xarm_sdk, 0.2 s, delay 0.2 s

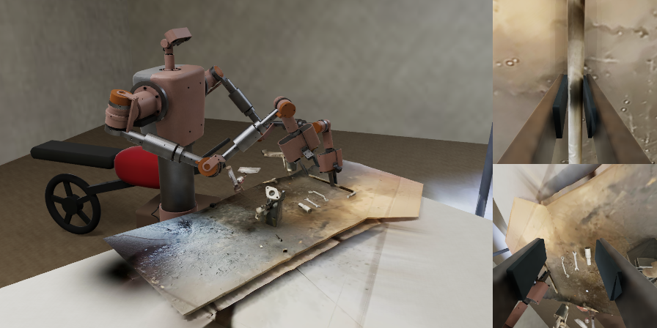R 624 -69 260, 36 29 -89, -68 -57 -46, 47. L 651 381 22, 22 -11 -97, -50 -87 -2, 13. Camera 941 -1679 865, -32 88 -34, 94 34 0
right.set_servo_cartesian([623.9, -68.5, 259.9, -152.7, -0.2, -50.5])
right.set_gripper_position(507)
left.set_servo_cartesian([650.9, 381.2, 22.4, -179.1, -13.9, -30.1])
left.set_gripper_position(144)

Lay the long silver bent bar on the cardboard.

right.set_servo_cartesian([623.5, -69.7, 257.0, -153.2, -0.3, -50.4])
right.set_gripper_position(497)
left.set_servo_cartesian([650.2, 383.0, 21.5, -179.7, -14.3, -29.7])
left.set_gripper_position(0)
